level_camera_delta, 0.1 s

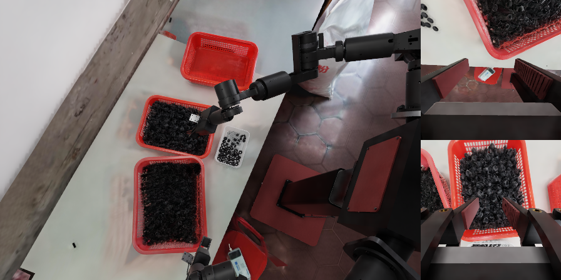R -77 1089 330, -41 90 14, 32 0 95, 48. L -40 1061 -171, -3 100 3, 39 -2 92, 86. Camera 1245, 0 97 24, 100 0 0

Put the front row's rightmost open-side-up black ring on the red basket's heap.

R510480497500500500502 L501501498500500500500
